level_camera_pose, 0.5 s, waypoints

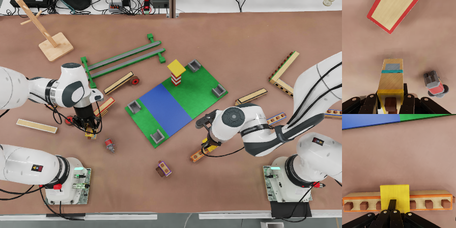R 179 969 214, -2 100 0, 83 1 55, 0. L -404 966 275, -3 87 -50, 100 0 -6, 32. Camera 1036, -1 94 35, 100 1 0
R545742303498600500583501555000 L399742319497587450600500494032

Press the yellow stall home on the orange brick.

R547743302500600500583500556000 L399741319497587451600500494000
